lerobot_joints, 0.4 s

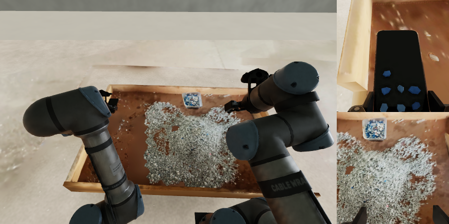R joints -72 -52 -112 -79 81 15, 366 -319 428, 48 -2 -88, 0 -100 2, 88. L joints -61 -123 -109 -6 73 26, 706 395 51, 57 -2 -82, -3 -100 0, 73. Camera -78 -34 901, 67 0 -74, 2 -100 1
{"right_j1.pos": -72.4, "right_j2.pos": -52.2, "right_j3.pos": -112.2, "right_j4.pos": -78.5, "right_j5.pos": 80.6, "right_j6.pos": 14.7, "right_grip.pos": 100, "left_j1.pos": -61.4, "left_j2.pos": -123.2, "left_j3.pos": -109.4, "left_j4.pos": -6.4, "left_j5.pos": 72.9, "left_j6.pos": 25.6, "left_grip.pos": 84}

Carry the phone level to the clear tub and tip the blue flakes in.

{"right_j1.pos": -72.4, "right_j2.pos": -52.2, "right_j3.pos": -112.2, "right_j4.pos": -78.5, "right_j5.pos": 80.6, "right_j6.pos": 14.7, "right_grip.pos": 100, "left_j1.pos": -71.6, "left_j2.pos": -114.0, "left_j3.pos": -109.9, "left_j4.pos": -13.9, "left_j5.pos": 75.4, "left_j6.pos": 21.4, "left_grip.pos": 38}
